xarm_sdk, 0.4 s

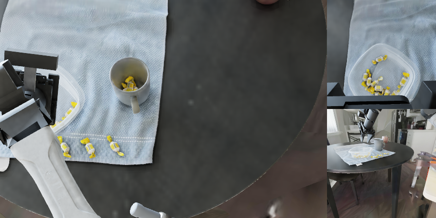R 560 159 126, 64 -6 -77, -30 -94 -18, 42. Camera 162 -10 1003, 35 -9 -93, -26 -97 0
arm.set_servo_cartesian([559.8, 159.0, 125.6, -166.9, -37.8, -26.1])
arm.set_gripper_position(486)

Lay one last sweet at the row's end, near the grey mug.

arm.set_servo_cartesian([570.2, 190.4, 123.0, -156.1, -31.5, -49.1])
arm.set_gripper_position(482)
